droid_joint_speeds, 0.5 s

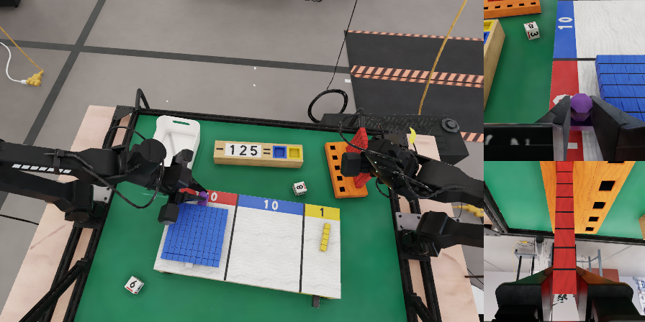R joints -31 57 32 -30 35 39, 210 -304 124, 74 10 -67, -15 99 -1, 14. L joints 16 64 28 -1 15 11, 44 134 128, -4 -82 -57, -100 5 0, 16. Camera -198 21 824, 45 3 -89, 9 -100 2

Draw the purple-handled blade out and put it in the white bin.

[0.00, 0.00, 0.00, 0.00, 0.00, 0.00, 1.00, -0.14, 0.71, 0.64, 0.09, -0.12, -0.09, 1.00]
